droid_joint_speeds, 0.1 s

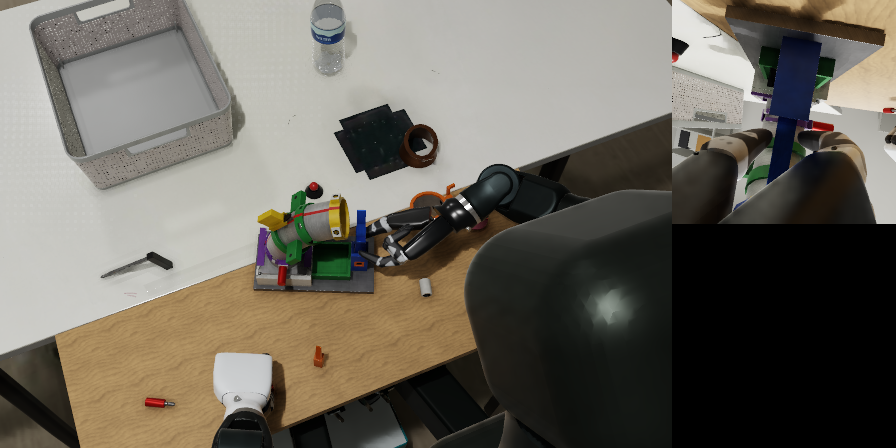R joints -54 -37 64 30 -138 25 -63, 462 -50 80, 42 82 -39, -91 39 -18, 19, tips -21 56 216, -14 91 210, -21 60 145, -42 70 137, -64 81 133. L joints -5 24 -20 -34 73 6 -59, 319 164 4, 1 -36 -93, 99 -15 7, 11, tips 25 101 183, 18 135 181, 26 99 132, 45 106 120, 66 117 112. Camera -4 184 1107, 44 -18 -88, -38 -93 0

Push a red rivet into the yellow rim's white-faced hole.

[0.00, 0.00, 0.00, 0.00, 0.00, 0.00, 0.00, 0.73, 0.000, 0.000, 0.000, 0.000, 0.000, 0.000, 0.000, 0.000, 0.000, 0.000, 0.000, 0.000, 0.000, 0.000, 0.000, -0.26, 0.17, 0.20, -0.50, -0.26, 0.15, -0.72, 1.00, 0.000, 0.000, 0.000, 0.000, 0.000, 0.000, 0.000, 0.000, 0.000, 0.000, 0.000, 0.000, 0.000, 0.000, 0.000]
